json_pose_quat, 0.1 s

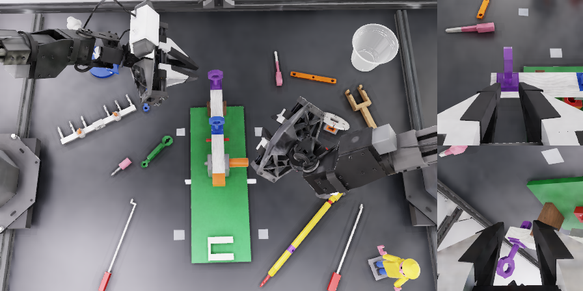R 93 -97 101, 65 21 -73, -69 56 -45, 24. L 192 52 126, 2 -87 -49, -100 -3 0, 16. Camera -156 -7 800, 29 1 -96, -1 -100 -1
{"right": {"position": [0.093, -0.097, 0.101], "rotation": [0.360, -0.461, 0.807, -0.075], "gripper": 0.024}, "left": {"position": [0.192, 0.052, 0.126], "rotation": [0.352, 0.619, -0.602, 0.360], "gripper": 0.016}}

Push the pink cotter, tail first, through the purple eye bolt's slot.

{"right": {"position": [0.118, -0.102, 0.096], "rotation": [0.334, -0.377, 0.862, -0.055], "gripper": 0.025}, "left": {"position": [0.192, 0.051, 0.126], "gripper": 0.017}}
